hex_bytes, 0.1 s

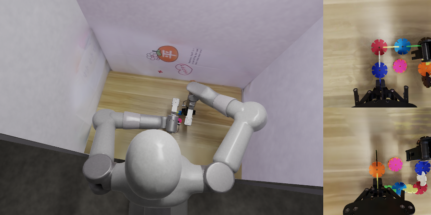R 175 1207 353, -4 97 -25, -99 0 16, 1. L 74 1209 317, 6 95 30, 99 -1 -15, 1. Camera 1261, 0 95 32, 100 0 0

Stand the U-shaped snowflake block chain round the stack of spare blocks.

7F37F58018197FC7C1FFF7F280F7FB81B8067BDFFF
